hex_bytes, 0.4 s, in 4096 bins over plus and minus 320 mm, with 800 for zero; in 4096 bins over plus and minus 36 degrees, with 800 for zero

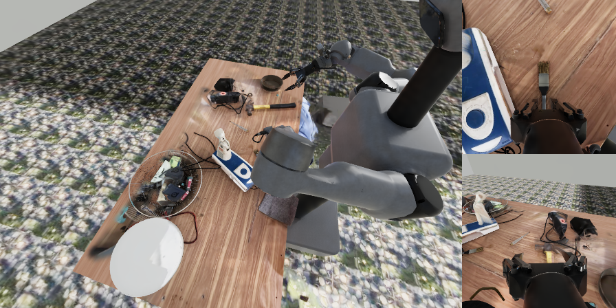R 297 616 856, -81 59 -8, -11 -1 99, 88. L 174 810 461, -7 98 20, 93 -1 38, 26. Camera 824, 0 84 54, 100 0 0

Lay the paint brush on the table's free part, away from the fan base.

8008008008008008000008007FE7FF800800800FFF
